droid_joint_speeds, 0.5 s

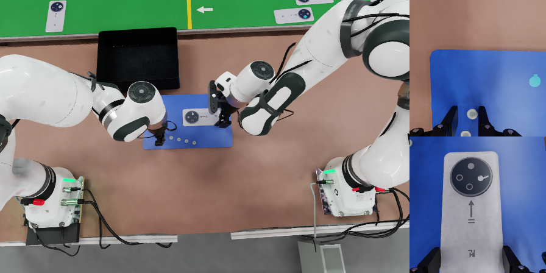R joints 27 28 27 -145 2 185 -42, 256 -73 9, 0 34 -94, 100 1 0, 73. L joints -89 14 20 -151 -16 164 -145, 177 143 22, -1 0 -100, 100 2 -1, 27. Camera -158 -8 1029, 31 -1 -95, -4 -100 0

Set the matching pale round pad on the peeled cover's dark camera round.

[0.00, 0.00, 0.00, 0.00, 0.00, 0.00, 0.00, 0.34, 0.00, -0.01, 0.00, -0.02, 0.00, 0.01, 0.00, 0.71]
